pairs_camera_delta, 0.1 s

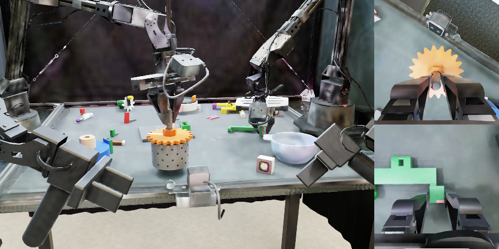R 231 10 1106, 14 85 50, 95 3 -30, 20. L -41 -13 829, 12 98 18, -79 21 -58, 11. Camera 369, 0 -95 -30

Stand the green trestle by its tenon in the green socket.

R: position x=+0 y=+0 z=+0 rotation rx=+0.0 ry=+0.0 rz=+0.0 grip=-20 | L: position x=-17 y=+3 z=-2 rotation rx=-0.5 ry=+9.8 rz=+4.0 grip=-11
